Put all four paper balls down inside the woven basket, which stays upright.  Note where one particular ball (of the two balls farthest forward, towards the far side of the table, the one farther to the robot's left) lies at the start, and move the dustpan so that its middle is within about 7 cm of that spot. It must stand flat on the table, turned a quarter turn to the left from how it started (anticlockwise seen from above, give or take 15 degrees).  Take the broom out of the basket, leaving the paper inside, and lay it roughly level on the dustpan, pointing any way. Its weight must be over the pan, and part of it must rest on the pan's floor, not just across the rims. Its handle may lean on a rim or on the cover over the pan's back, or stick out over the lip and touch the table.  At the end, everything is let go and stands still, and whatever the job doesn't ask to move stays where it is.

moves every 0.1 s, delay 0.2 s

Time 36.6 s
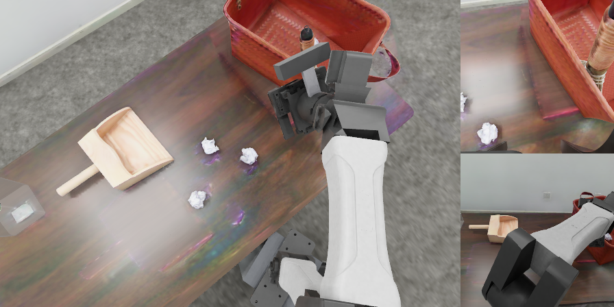C576 R530654310476581553589497545067

R482518485498507499505
R477523480497507499500
R481518484497506500500
R484517486498507500500
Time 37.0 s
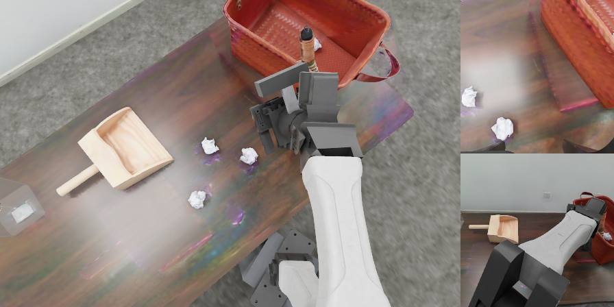C576 R523661304478584550590498543072

R485516488499507500500
R483517487499506500500
R485515488499505500500
R490511492500505500500
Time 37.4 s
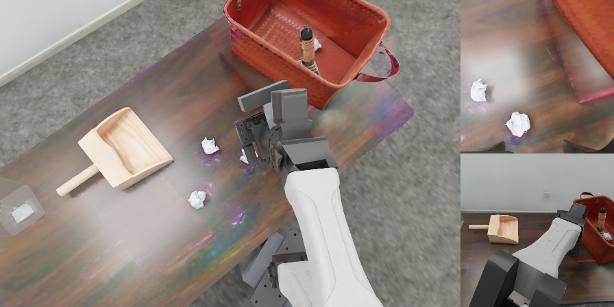C576 R516668298480586547592500539072

R495505496501504500500
R495504497501504500500
R495504497500503500500
R494505495
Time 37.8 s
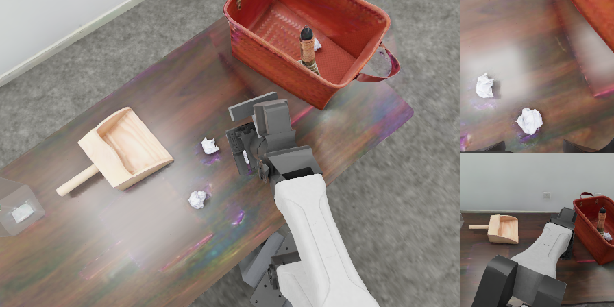C576 R512672294481587546593501537072

R495506494
R496506494499502499500
R495506494
R496504496
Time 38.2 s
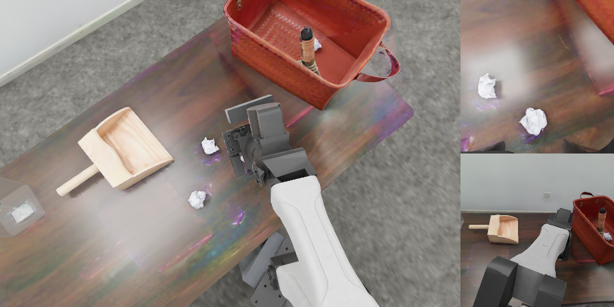C576 R511674293482587546594501535072

R498503497
R500502498
hold
hold
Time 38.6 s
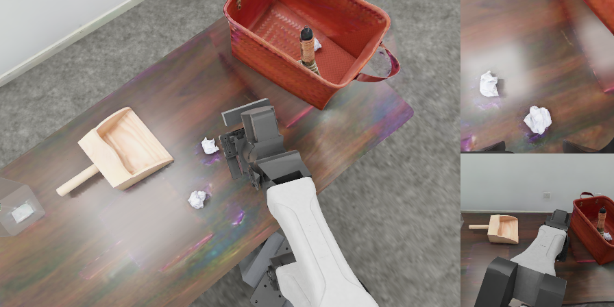C576 R509675292483588545594500534072

hold
R500500498
hold
hold
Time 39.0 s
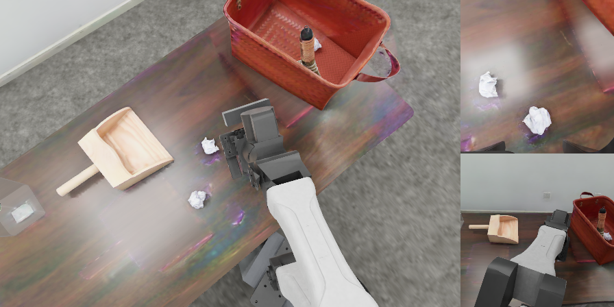C576 R509675292483587546594500534072

hold
hold
hold
R499509503
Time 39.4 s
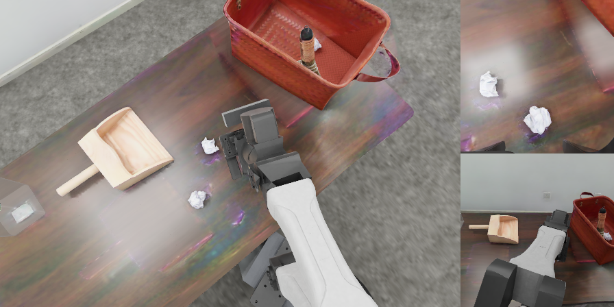C576 R509675292483587546594500534072

R498518506
R497524509
R496526511
R496524513
R496518512
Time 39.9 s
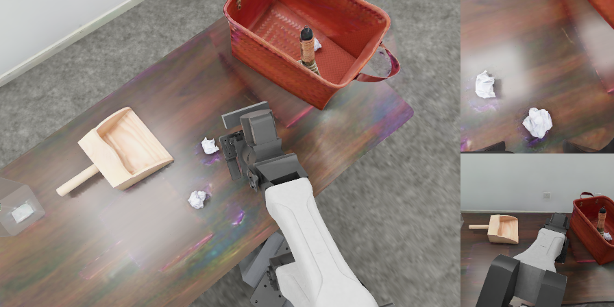C576 R509680293484587546594500534072

R496514511
R497513510
R497513508
R498514506
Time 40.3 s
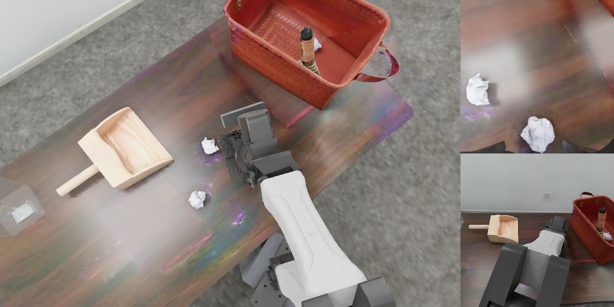C576 R508684295483587546594500534072

R499514505
R499515505
R499512504
R499509503
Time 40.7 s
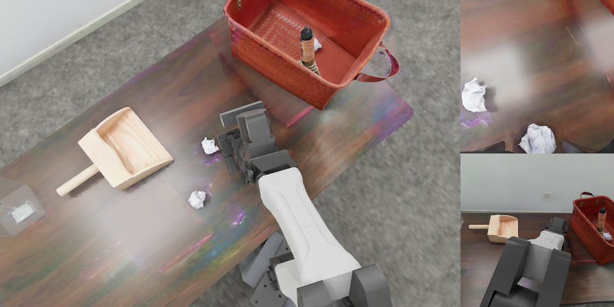C576 R508687297483587547594500534072

R500507502
R500507501
R500507501
R500507500
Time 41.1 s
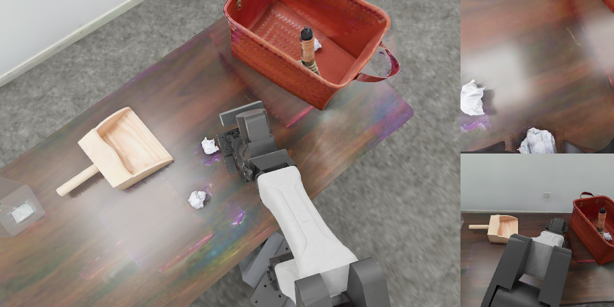C576 R507688298483586547594500534072

R500506500
R500503500
hold
hold
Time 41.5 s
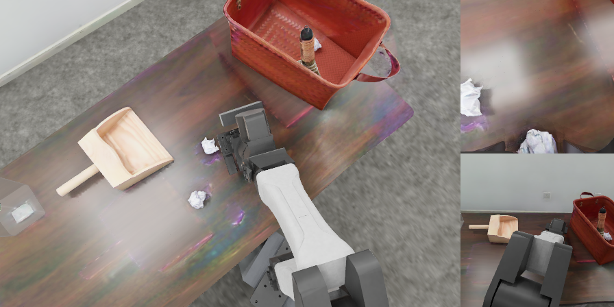C576 R507690297484587546594500534072

hold
R500500500500500501495
R500500500500500501495
R500500500500500500490
R500500500499500500490
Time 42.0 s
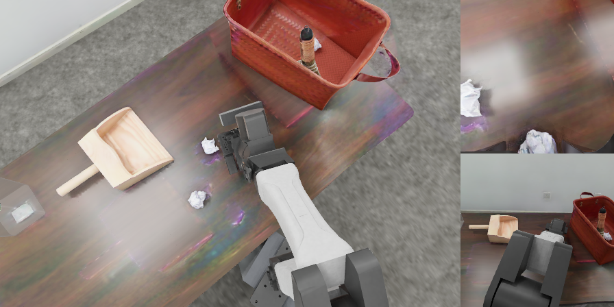C576 R507690298483587546594500534067

R500500500499500500490
R500500500500500500490
R500498500500500501490
R500498500500500501490
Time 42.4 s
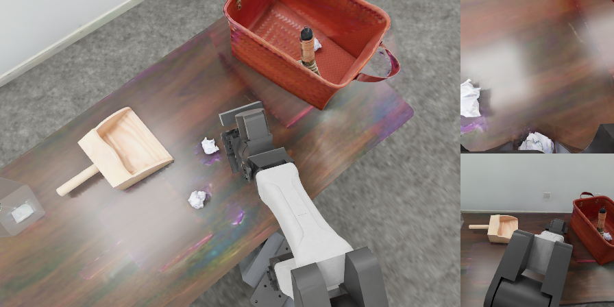C576 R507690297484588545594500534050

R500498500500500501490
R499498500500500501490
R499498500500500501490
R499498500500500500495
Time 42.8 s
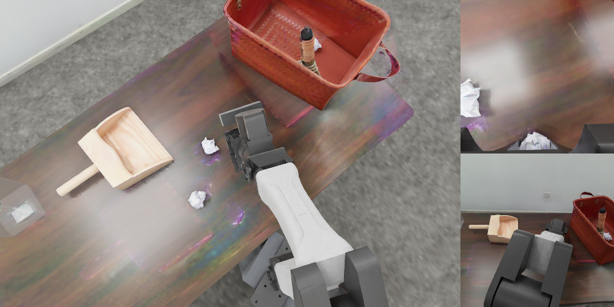C576 R507690297484588545594500534039

R499498500500500500495
R501489499500500500495
R504479499500500500505
R514460504501499500500
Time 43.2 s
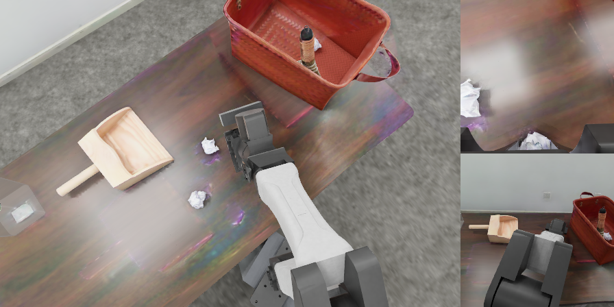C576 R507690297484588545594500534038

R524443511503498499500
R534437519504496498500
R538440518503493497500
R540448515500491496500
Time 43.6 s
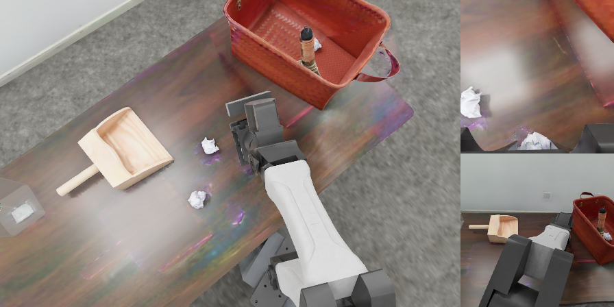C576 R512678302485586549595499531038

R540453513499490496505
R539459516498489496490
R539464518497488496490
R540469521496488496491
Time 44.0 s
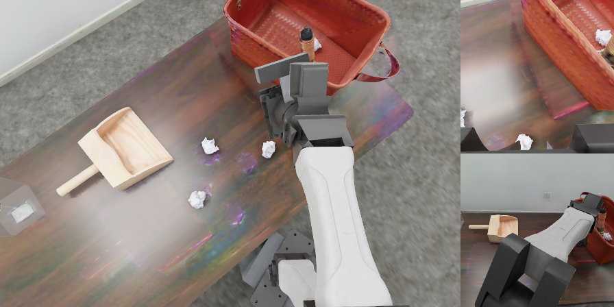C576 R526658312486581556595494532026

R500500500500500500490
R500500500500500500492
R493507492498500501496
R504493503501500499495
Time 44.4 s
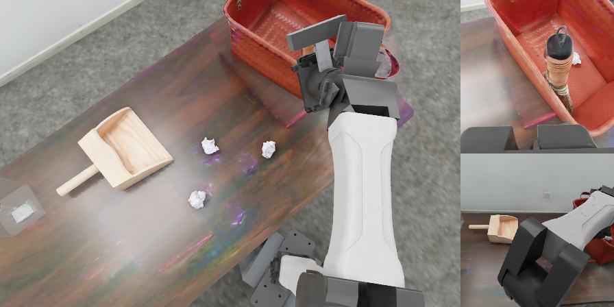C576 R536649319487580558594491534005

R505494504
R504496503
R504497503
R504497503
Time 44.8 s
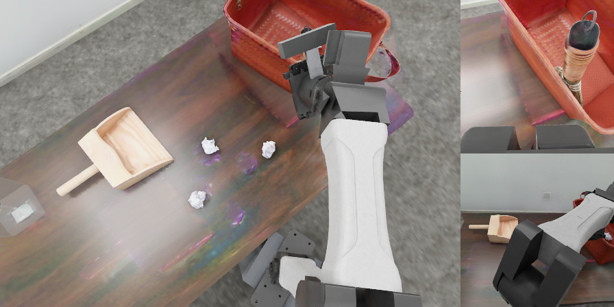C576 R534649318486581557593491535000

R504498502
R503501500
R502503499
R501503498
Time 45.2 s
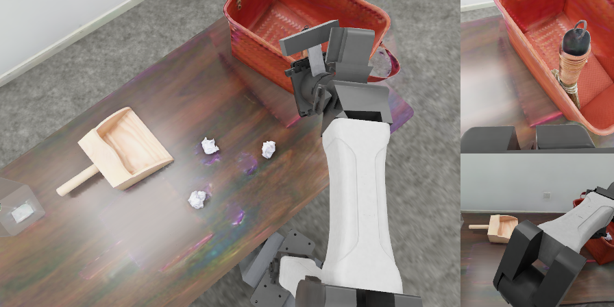C576 R535648319487580559594491534000

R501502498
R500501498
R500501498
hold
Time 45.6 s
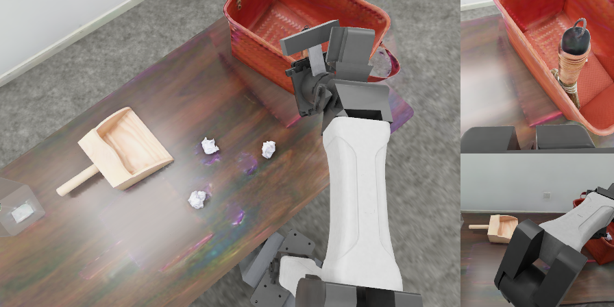C576 R535648319487580558594491534000

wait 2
R497506495499501501500
R493512490498502501500
R488523482496504502510
R483532474495506502510
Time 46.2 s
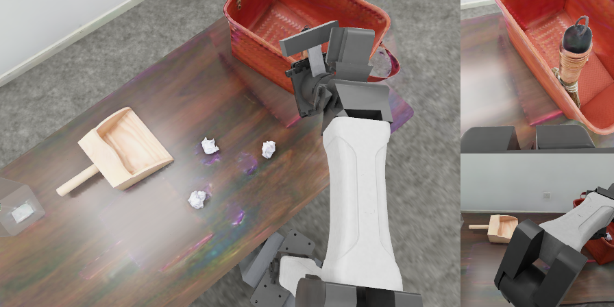C576 R535649318487581557593491535000

R483525477498507502506
R482519481502507502538
R484517485504509502540
R484519485504509501530
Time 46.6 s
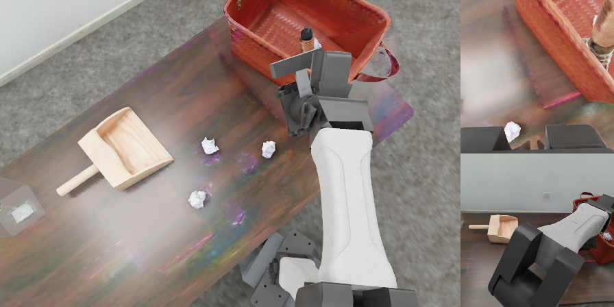C576 R531660309486587547594497533015

R484520486503509501532
R486517490504508501522
R489513493505508501513
R491509496505508501500
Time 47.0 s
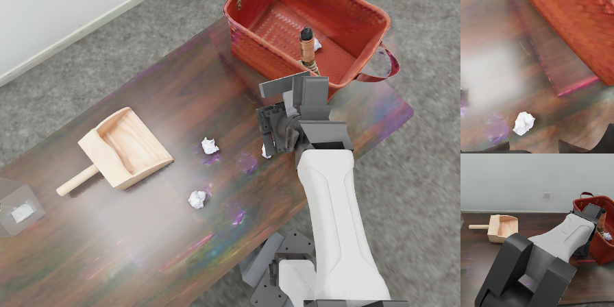C576 R526668301488589544596499528069

R492506499506507501500
R494503502506505501500
R494503501506505501500
R494502501506504501500
